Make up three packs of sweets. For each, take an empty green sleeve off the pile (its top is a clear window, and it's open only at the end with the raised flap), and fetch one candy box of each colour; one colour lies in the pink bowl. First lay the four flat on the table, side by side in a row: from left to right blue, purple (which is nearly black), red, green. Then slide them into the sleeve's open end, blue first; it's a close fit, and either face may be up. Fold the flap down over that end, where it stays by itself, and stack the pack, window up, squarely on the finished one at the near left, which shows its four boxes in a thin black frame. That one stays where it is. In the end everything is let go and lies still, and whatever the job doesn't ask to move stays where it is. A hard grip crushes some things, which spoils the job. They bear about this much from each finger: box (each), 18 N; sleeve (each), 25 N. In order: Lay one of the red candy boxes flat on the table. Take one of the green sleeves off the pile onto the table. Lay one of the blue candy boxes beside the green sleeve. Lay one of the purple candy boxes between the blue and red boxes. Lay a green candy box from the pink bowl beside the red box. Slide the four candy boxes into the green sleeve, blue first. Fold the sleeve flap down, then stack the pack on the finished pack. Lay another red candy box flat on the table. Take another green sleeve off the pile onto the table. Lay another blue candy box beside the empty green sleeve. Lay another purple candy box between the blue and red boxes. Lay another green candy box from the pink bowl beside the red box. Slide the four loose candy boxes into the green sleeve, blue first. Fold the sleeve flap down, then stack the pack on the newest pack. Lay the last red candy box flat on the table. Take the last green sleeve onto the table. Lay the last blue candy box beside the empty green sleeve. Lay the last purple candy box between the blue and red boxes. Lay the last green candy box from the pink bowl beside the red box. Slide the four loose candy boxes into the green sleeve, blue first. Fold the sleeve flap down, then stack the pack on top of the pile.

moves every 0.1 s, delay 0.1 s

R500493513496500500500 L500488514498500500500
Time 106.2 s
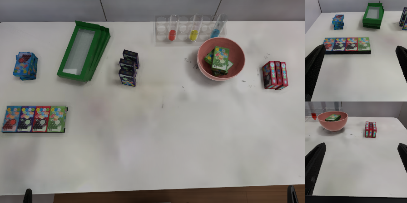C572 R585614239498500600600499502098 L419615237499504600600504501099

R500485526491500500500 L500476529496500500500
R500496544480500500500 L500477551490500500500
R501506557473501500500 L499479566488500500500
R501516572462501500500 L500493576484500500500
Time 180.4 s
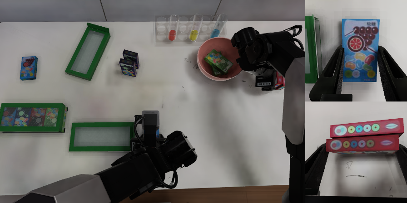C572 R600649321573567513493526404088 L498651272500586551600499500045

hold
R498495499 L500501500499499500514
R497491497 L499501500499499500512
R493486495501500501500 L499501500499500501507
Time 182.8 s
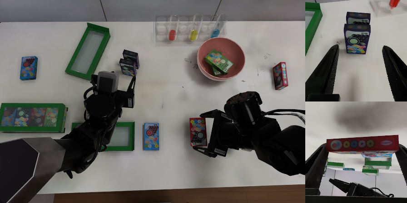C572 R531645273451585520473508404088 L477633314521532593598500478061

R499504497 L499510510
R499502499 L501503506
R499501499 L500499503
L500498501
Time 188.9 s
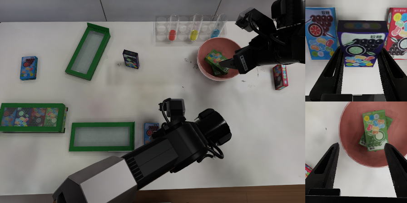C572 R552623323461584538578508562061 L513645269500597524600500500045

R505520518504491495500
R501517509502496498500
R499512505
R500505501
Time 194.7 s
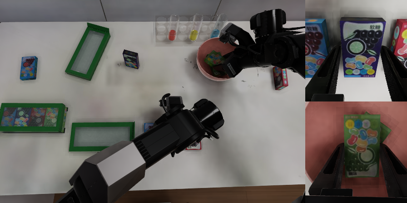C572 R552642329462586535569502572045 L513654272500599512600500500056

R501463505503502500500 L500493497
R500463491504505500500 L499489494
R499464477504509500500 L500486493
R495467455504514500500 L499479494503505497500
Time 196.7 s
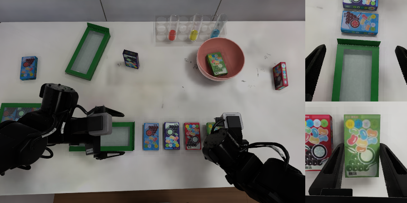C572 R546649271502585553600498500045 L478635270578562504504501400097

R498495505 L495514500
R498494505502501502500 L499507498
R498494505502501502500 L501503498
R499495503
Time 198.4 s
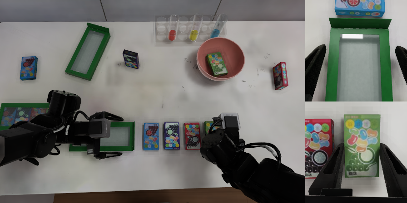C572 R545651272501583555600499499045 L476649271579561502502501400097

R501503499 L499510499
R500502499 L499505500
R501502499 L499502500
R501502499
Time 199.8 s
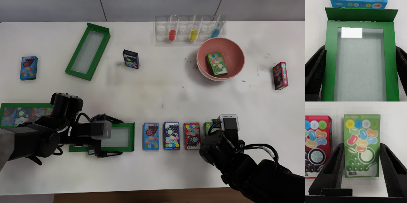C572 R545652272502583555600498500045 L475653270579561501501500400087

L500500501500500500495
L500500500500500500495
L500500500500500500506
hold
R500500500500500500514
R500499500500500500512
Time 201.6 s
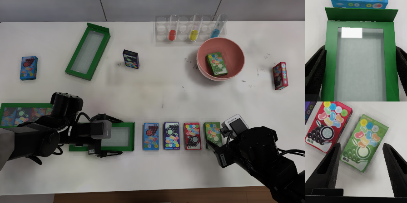C572 R546646270464578551584504554056 L475653271579561501501500400087

R525502507506470507495
R525505508505470506495
R524511507503469506500
R522514507502469506500
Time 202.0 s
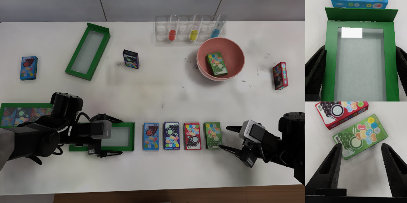C572 R551645269430567526535500594052 L475653271579561501501500400087

R517520506500471506500
R510523505498473505500
R504522504496486503500
R498517503494498501500
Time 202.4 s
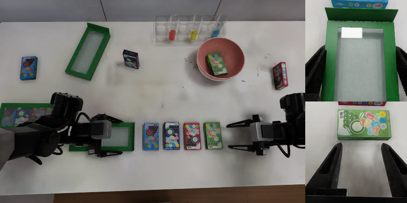C572 R555650271422562502500496600052 L475653271579561501501500400087

R498509500
R499503499
hold
hold
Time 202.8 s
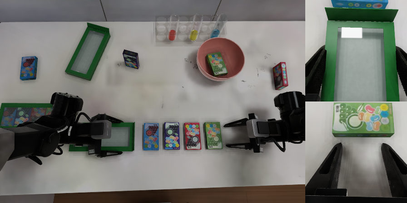C572 R555653271421562500500500600052 L475653271579561501501500400087

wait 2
R495500500 L500501500500500500508
R488500500 L500502500
R484500499 L500503500
R483499499 L500504500
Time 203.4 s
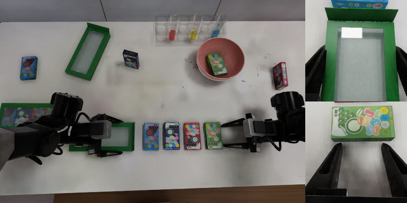C572 R551654271421562500501501600052 L475653271579561501501500400087

R482499499 L500504500
R482499499 L500503500
R482499498502498500500 L500503499
R482499498 L500503499
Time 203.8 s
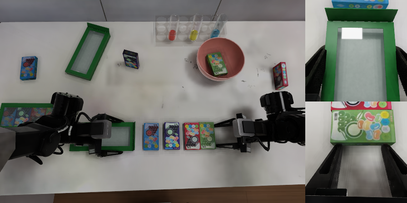C572 R545654271421562500501501600052 L476653271580561501501501400087

R482499498 L499503500
R482499499 L499503500
R483499499 L499503500
R483500498 L500503500
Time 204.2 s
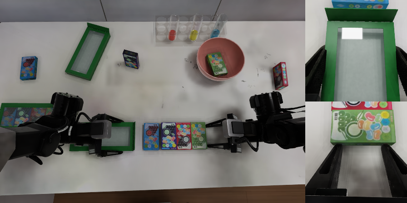C572 R539654271421562500500500600052 L476653271580560501501501400087

R482500498 L500503499
R482500498 L499503500
R485500498 L499503500
R489500498 L499503500
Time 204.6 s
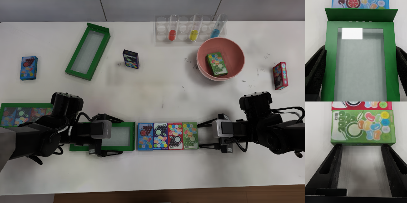C572 R532654271421562500500500600052 L476653271580560501501501400087

R494500499 L499503499
R498500499 L500503499
L500503499
L499503500
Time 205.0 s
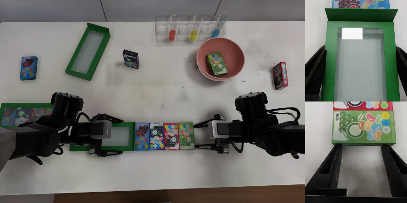C572 R531654271421562500499499600052 L476653271580560501501501400087

L499503500
L499503500
L499503500
L499503500
R497500500500499500500 L499503499
R495500500 L500502500
R493500500 L500502499
R492499501 L499503500
R493499501 L499503500
R493499501 L499502500
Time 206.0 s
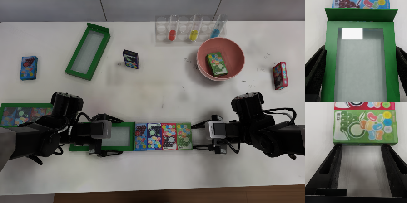C572 R528654270421562499499500600052 L476653271580560501501501400087

R492500501 L499502500
R491500501 L500502500
R491499501 L500502500
R491499501 L500502500
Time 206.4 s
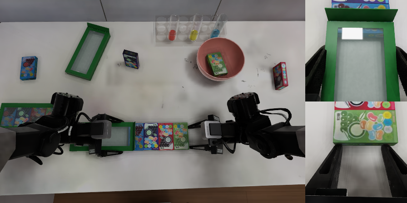C572 R526654270422562499499500600052 L476653271580560501501501400087

R491499501 L499502500
R491500500 L499502500
R491499500 L499502500
R491499500 L500502500
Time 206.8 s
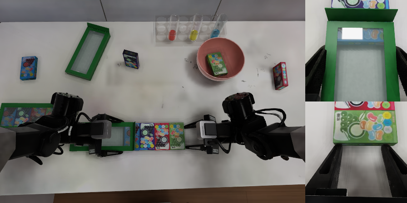C572 R523654270422562499499500600052 L476653271580560501501501400087

R491499501 L500502500
R491500501 L499502500
R491500501 L499502500
R491500501 L500502500
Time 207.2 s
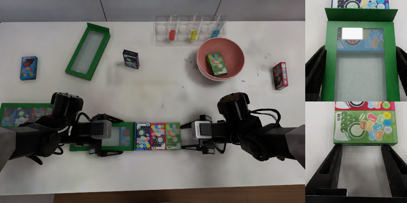C572 R520654270421562499499500600052 L476653271580560501501501400087

R491499501 L500502500
R491499500 L499502500
R491499500 L499502500
R491500500 L500502500
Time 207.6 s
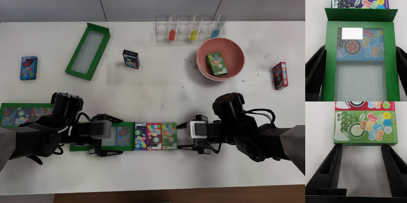C572 R517654270422562499499500600052 L476653271580560501501501400087

R491500501 L500502500
R491500501 L499502500
R490500501 L499502500
R490499500 L500502500
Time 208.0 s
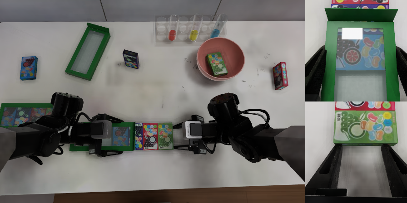C572 R514654270422562499499500600052 L476653271580560501501501400087

R491499500 L500502500
R491499501 L499502500
R491500501 L499502500
R491500501 L500502500
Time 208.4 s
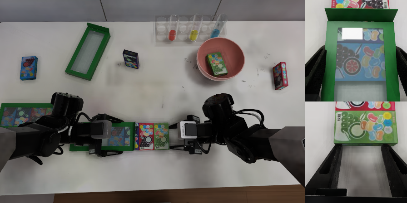C572 R511653270422562499499500600052 L476653271580560501501501400087

R491500500 L500502500
R492500500 L499502500
R494499500 L499502500
R497499501 L500502500
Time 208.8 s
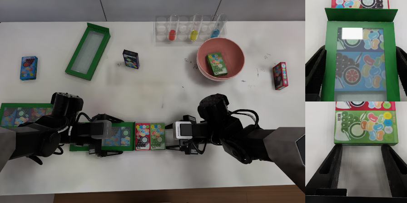C572 R509654270422562499498500600052 L476653271580560501501501400087

R499499501 L500502500
L499502500
L499502500
L500502500
L500502500
L499502500
R497500501 L499502500
R495500501 L500502500
R493500500 L500502500
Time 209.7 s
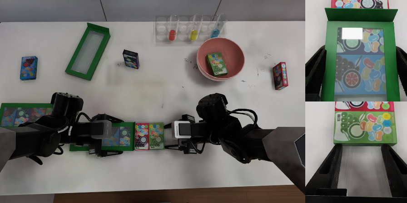C572 R508653271421562499498499600052 L476653271580560501501501400087

R492501499 L499502500
R494501498 L499502500
R493501498 L500502500
R492500499 L500502500
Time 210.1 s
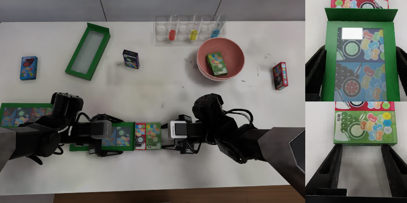C572 R506653270421562499499500600052 L476653271580560501501501400087

R491500499 L499502500
R491500500 L499502500
R492500500 L500502500
R491500499 L500502500
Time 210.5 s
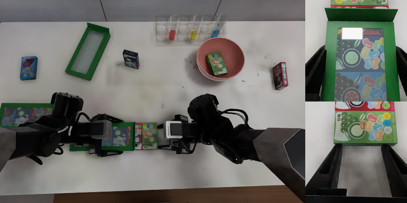C572 R503653270421562499499500600052 L476653271580560501501501400087

R491500499 L499502500
R491500499 L499502500
R491500499 L499502500
R491500499 L500502500
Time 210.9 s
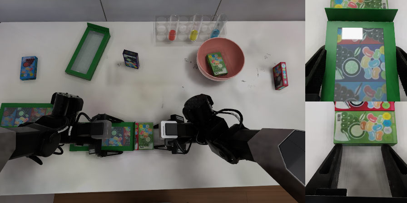C572 R500653270421562499499500600052 L476653271580560501501501400087

R492500499 L500502500
R492500499 L499502500
R492500499 L499502500
R491500499 L500502500
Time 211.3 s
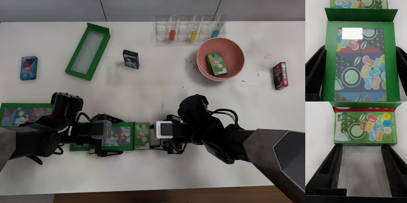C572 R497653270421562499499500600052 L476653271580560501501501400087

R491501499 L500502500
R491501499 L499502500
R492501498 L499502500
R492501498 L500502500
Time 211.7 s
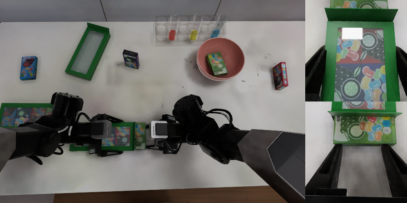C572 R493653270421562499499499600052 L476653271580560501501501400087

R492501498 L500502500
R491501499 L499502500
R491501499 L499502500
R491500499 L500502500
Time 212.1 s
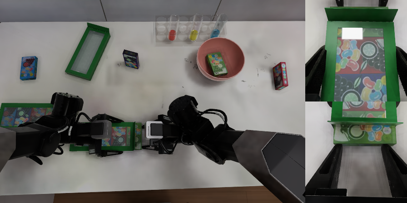C572 R491653271421561499499499600052 L476653271580560501501501400087

R492501498 L500502500
R492501498 L499502500
R492501498 L499502500
R492501499 L500502500
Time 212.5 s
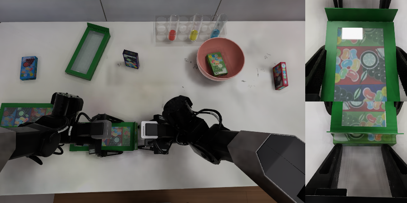C572 R487653270421561499499499600052 L476653271580560501501501400087

R492501499 L500502500
R492501499 L499502500
R493501498 L499502500
R496502498 L500502500
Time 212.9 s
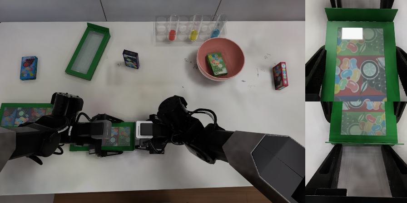C572 R485653271421561499499499600052 L476653271580560501501501400087

R498501498 L500502500
R499501499 L499502500
L499502500
L500502500
L500502500
L499502500
L499502500
L500502500
L500502500
R505499499 L499502500499500501504
R511497499
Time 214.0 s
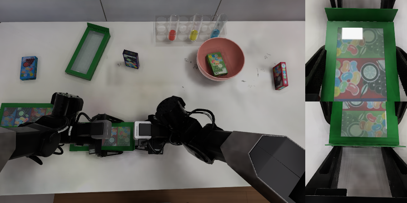C572 R484653270421562499499499600052 L476653271580560501501501400087

R514489500 L499501499
R513479502 L500501500
R506472504
R499470504
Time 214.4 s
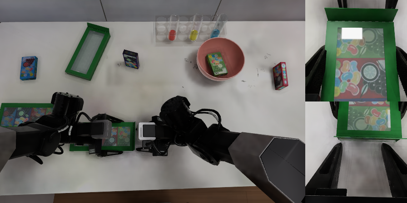C572 R487651269422563497497501600052 L476653271580561501501500400087

R491479504
R486488503
R491502501
R498513500
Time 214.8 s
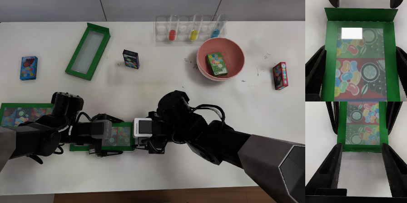C572 R484643270421561499498499600052 L476653271580561501501500400087

R507520501
R513522500
R514521501
R514521502
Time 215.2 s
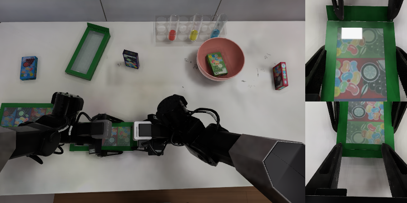C572 R484648269420560499497498600052 L476653271580561501501500400087

R510516502
R508513501498502498500
R501506501
R496503502
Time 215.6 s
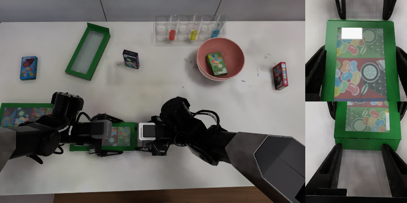C572 R486653269421561498498499600052 L476653271580561501501500400087

R494502502
R492502501
R495501500
R497500500
